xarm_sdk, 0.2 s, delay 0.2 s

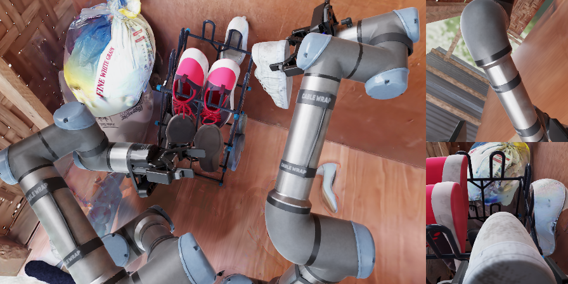R 590 -86 614, 0 76 -65, 100 0 0, 80. L 239 15 589, 12 -94 32, 83 -8 -55, 87. Camera 3 -14 1227, 42 2 -91, 28 -95 11
right.set_servo_cartesian([590.2, -85.6, 613.5, 179.8, -49.7, 90.0])
right.set_gripper_position(774)
left.set_servo_cartesian([239.4, 14.9, 588.8, -60.1, 50.4, -148.6])
left.set_gripper_position(843)

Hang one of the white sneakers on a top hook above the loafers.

right.set_servo_cartesian([588.3, -74.7, 603.3, 179.7, -50.1, 90.1])
right.set_gripper_position(379)
left.set_servo_cartesian([239.4, 15.1, 588.6, -60.1, 50.4, -148.6])
left.set_gripper_position(850)
